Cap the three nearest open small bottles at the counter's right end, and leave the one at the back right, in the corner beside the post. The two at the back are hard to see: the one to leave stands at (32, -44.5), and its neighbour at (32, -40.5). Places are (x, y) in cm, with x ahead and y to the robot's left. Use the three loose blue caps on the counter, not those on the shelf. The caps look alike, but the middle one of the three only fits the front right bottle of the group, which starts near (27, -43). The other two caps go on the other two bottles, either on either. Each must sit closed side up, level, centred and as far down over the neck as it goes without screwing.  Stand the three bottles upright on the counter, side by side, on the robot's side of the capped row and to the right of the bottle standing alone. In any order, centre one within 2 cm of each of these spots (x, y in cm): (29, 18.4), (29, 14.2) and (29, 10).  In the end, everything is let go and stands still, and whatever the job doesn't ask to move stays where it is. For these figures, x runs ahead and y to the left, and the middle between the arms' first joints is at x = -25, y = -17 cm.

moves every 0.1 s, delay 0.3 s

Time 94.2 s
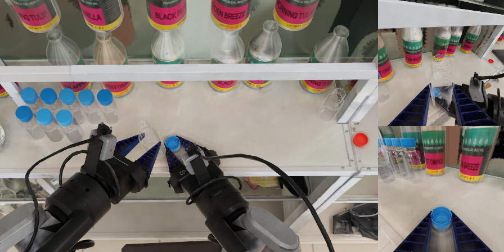C568 R489750343443521580581500558031e576719241 L483715330558531575581479446038e398675231

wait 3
R501497499
R503494499499499500490
R506485498499497499490
R507477498499496498490
R504467495497495503490
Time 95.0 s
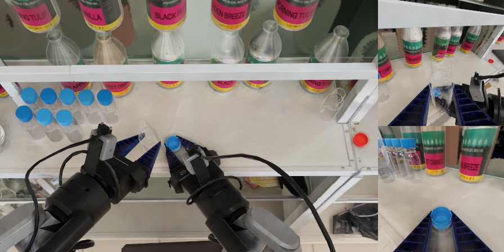C568 R490750342443522579581501558031e579718243 L483715330558531575581479446038e398675231

R502461492493496508490
R501452489485499517490
R499444485478500526490
R500437483472502533490
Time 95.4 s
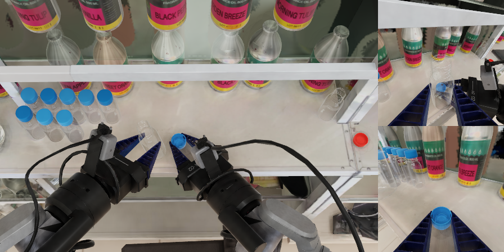C568 R493740341439525575578509561031e590713249 L483715330558531575581479446038e398675231

R501435482468504536490
R501437482466503537490
R503444482465502537490
R504458488463502535490
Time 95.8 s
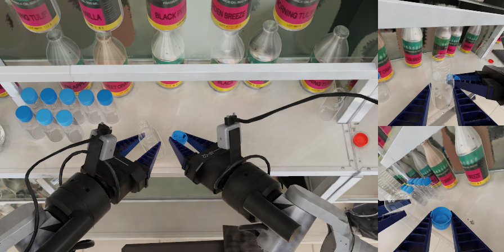C568 R493716334429523567562565544031e599707252 L483715330558531575581479446038e398675231

R503468491462501535490
R497482498461501535490e489512489
R491492503459500534490e480516490
R481498507457499533490
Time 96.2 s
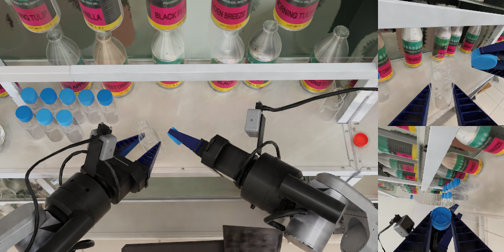C568 R492697327420515558516599497031e600707251 L483715330558531575581479446038e398675231

R474498509457499532490
R470500508461498527490
R469498508465498523490
R476498507476498516490
